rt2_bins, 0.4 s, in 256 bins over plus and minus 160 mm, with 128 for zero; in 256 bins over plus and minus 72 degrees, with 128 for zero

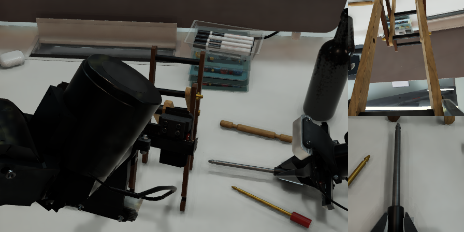R 471 -212 23, 15 81 -56, 99 -10 12, 16. L 327 21 288, 87 -14 -48, 18 98 4, 80. Camera -28 -56 625, 72 7 -69, 10 -100 0

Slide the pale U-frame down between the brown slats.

0 128 128 128 128 128 128 255 131 126 121 128 128 128 144
